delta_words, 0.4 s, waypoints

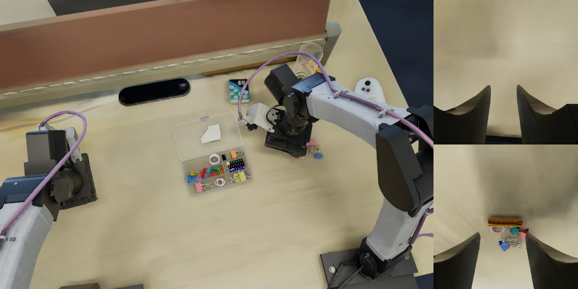R 205 830 341, -4 100 -1, 25 2 97, 54. L -294 759 194, -11 92 38, 97 0 26, 30. Camera 868, 0 92 38, 100 0 0

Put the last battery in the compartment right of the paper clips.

R down 12 away 2 tipaway 0 open 1 L right 0 tipaway 0 close 1
